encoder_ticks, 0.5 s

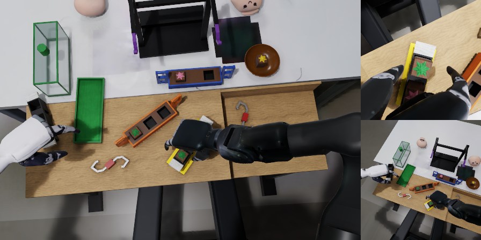R joints -88 -33 109 -16 19 14 -5, 348 6 87, -22 14 -96, 41 91 4, 67, tips -3 83 171, -6 166 185, -15 93 120, -33 96 122, -55 97 120. L joints -25 77 -23 -8 -17 -26 -24, 373 265 225, -8 -60 -80, 72 -59 37, 51, tips -1 103 160, -1 176 166, 8 104 106, 27 105 107, 46 109 109. Camera 223 20 1014, 23 -2 -97, -7 -100 0
1049,1674,3289,1864,2263,2208,1990,67,-3,83,171,-6,166,185,-15,93,120,-33,96,122,-55,97,120,1762,2923,1782,1957,1857,1748,1780,51,-1,103,160,-1,176,166,8,104,106,27,105,107,46,109,109

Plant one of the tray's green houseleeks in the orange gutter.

1057,1681,3292,1874,2256,2200,1985,73,-3,84,171,-6,166,185,-15,93,120,-33,96,122,-55,97,120,1762,2923,1782,1957,1857,1748,1780,56,-1,103,160,-1,176,166,8,104,106,27,105,107,46,109,109
